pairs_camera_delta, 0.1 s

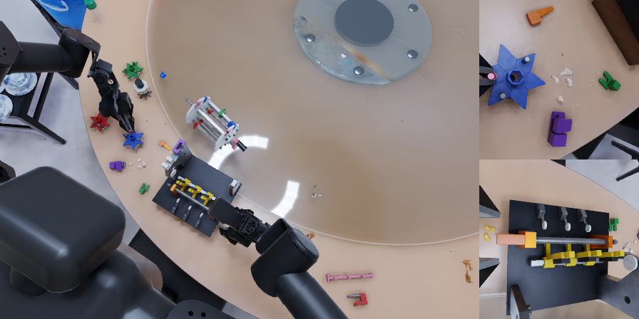R -30 177 843, -43 2 90, 51 -82 26, 43. L -391 -115 1044, 15 71 68, -96 28 -7, 6. Camera 1010, 0 -30 -95

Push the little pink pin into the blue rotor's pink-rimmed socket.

R: position x=+0 y=+0 z=+0 rotation rx=-0.1 ry=+0.0 rz=+0.0 grip=+1 | L: position x=+10 y=+0 z=+2 rotation rx=+0.0 ry=+2.9 rz=+9.1 grip=-6
